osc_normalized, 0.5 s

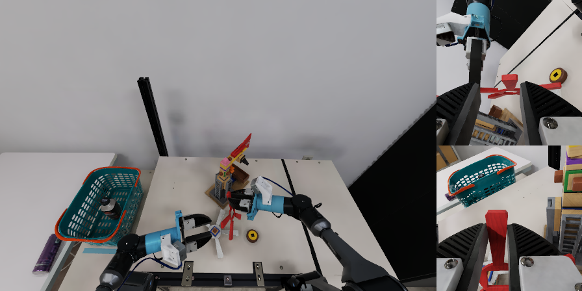R 254 -35 217, 30 88 -36, 87 -41 -27, 21. L 141 54 215, 30 -94 -13, -59 -8 -80, 40. Camera -87 36 853, 70 -2 -71, 1 -100 3

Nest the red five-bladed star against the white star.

[0.000, -0.002, 0.003, -0.006, -0.002, 0.000, 1.00, 0.000, 0.000, -0.001, 0.000, 0.000, 0.000, 0.18]
